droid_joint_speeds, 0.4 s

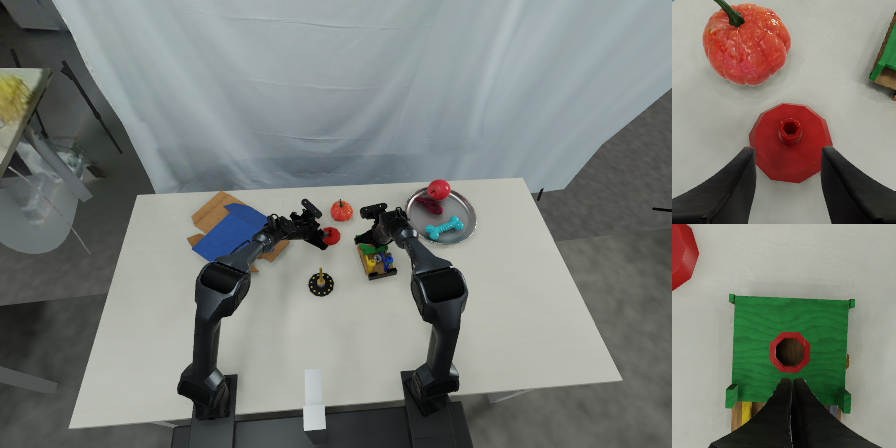R joints -14 113 -79 0 44 0, 430 -181 90, 30 6 -95, 22 -98 0, 0. L joints -28 125 -87 -50 25 67, 481 -3 76, 45 -53 -72, -77 -64 -1, 37. Camera -149 -11 1054, 56 -4 -83, -3 -100 3

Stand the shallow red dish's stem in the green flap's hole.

[0.00, 0.00, 0.00, 0.00, 0.00, 0.00, 1.00, 0.11, 0.30, -0.40, -0.08, 0.44, 0.45, 0.64]
